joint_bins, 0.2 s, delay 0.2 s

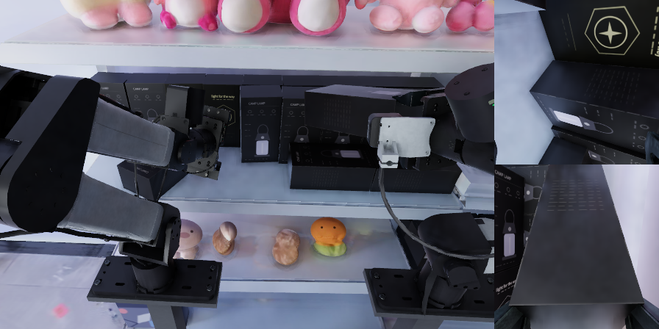R joints 86 11 35 -60 62 -56, 154 -157 249, 91 31 -27, 26 8 96, 65. L joints -12 53 12 13 3 -85, 290 154 112, 85 -25 -47, 44 -18 88, 98. Camera -315 60 499, 80 4 -59, 6 -100 0

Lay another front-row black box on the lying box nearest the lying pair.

128 128 128 128 128 128 130 105 140 134 143 100 117 255
